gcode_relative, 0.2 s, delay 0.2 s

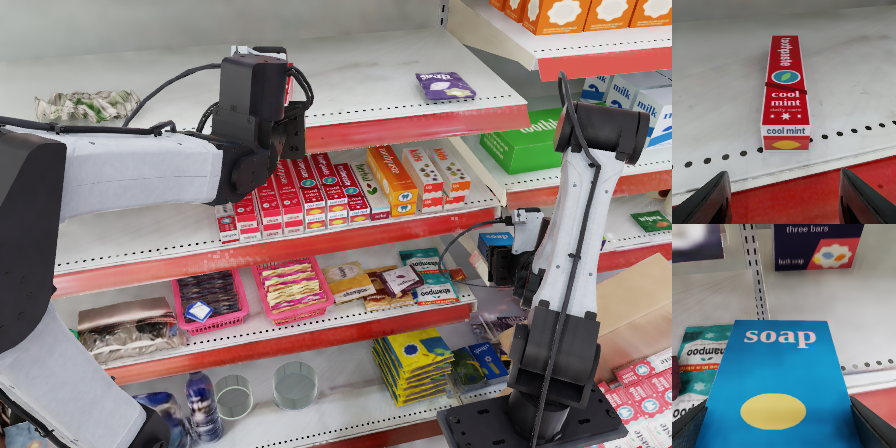R 372 -406 -87, 89 -14 -44, -16 -99 0, 61. L 377 11 245, 94 -23 -27, -23 -97 0, 55. Camera -304 86 605, 76 -19 -63, -24 -97 0

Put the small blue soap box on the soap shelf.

T1 G91 G1 X7.3 Y-45.4 Z-12.4 A-0.4 B-3.8 C-3.4 S55.6
T2 G91 G1 X0.0 Y-0.4 Z0.2 A0.0 B0.0 C0.0 S55.5
